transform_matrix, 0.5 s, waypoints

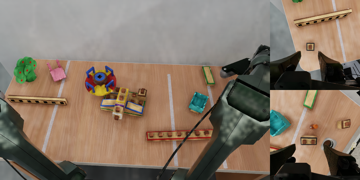R 325 -374 74, 4 -4 -100, 43 -90 6, 85. L 192 447 71, 26 -6 -96, -23 -97 0, 53. Camera -112 -31 712, 58 3 -81, 6 -100 0
right matrix: 0.900 0.433 0.043 0.325 0.435 -0.899 -0.043 -0.374 0.020 0.058 -0.998 0.074; gripper: 0.085
left matrix: 0.939 -0.228 0.258 0.192 -0.220 -0.974 -0.059 0.447 0.264 -0.001 -0.964 0.071; gripper: 0.053

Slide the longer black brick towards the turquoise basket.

right matrix: 0.908 0.420 0.000 0.326 0.420 -0.908 -0.005 -0.368 -0.002 0.004 -1.000 0.060
